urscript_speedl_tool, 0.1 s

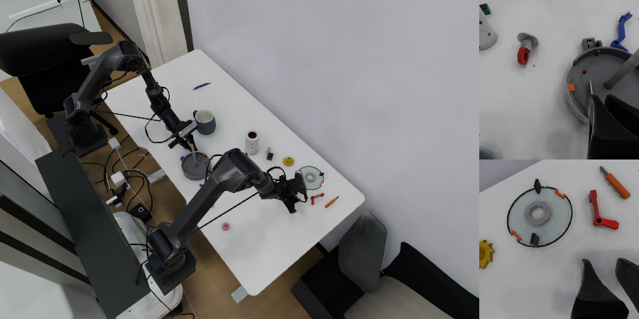R 222 1054 521, 59 77 25, 22 15 -96, 29. L -188 1032 721, 55 66 -51, -67 -1 -74, 9. Camera 1095, 0 84 55, 100 0 0

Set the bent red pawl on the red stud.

speedl(in_tool([0.013, 0.023, 0.025, 0.03, 0.15, -0.09]), a=5) # right
rq_move(180) # right
speedl(in_tool([0.000, 0.000, 0.000, 0.00, 0.00, 0.00]), a=5) # left
rq_move(232) # left
